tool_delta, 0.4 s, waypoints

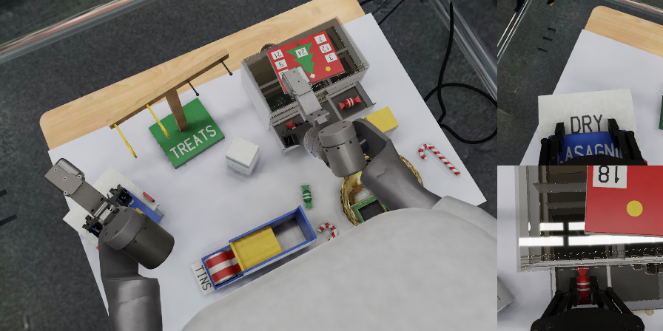R 97 985 355, -22 86 45, 89 -1 46, 16. L -267 886 169, -46 82 35, 61 1 79, 56. Camera 1012, 0 96 27, 100 0 0

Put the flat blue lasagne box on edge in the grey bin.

R500499499500500501512 L497501497500500500501
